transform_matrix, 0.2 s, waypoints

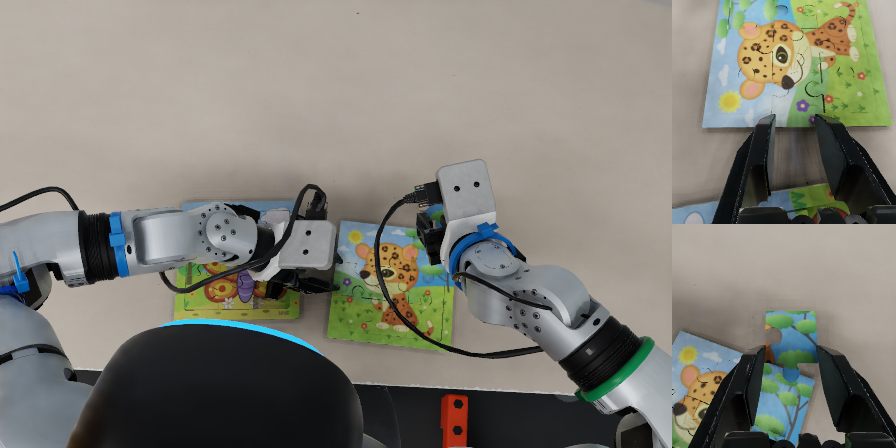R 298 -134 43, 64 25 -73, 36 -93 0, 39. L 217 -18 14, 2 -74 -67, -100 -3 0, 29. Camera 64 -44 672, 31 4 -95, 14 -99 0
right matrix: 0.680 0.355 0.641 0.298 0.256 -0.935 0.247 -0.134 0.687 -0.004 -0.726 0.043; gripper: 0.039
left matrix: 0.019 -1.000 0.017 0.217 -0.670 -0.025 -0.742 -0.018 0.742 0.003 -0.671 0.014; gripper: 0.029

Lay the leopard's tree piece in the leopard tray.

right matrix: 0.702 0.248 0.667 0.272 0.178 -0.969 0.172 -0.132 0.689 -0.002 -0.725 0.043; gripper: 0.035
left matrix: 0.044 -0.999 0.005 0.212 -0.695 -0.034 -0.718 -0.012 0.717 0.029 -0.696 0.005; gripper: 0.030
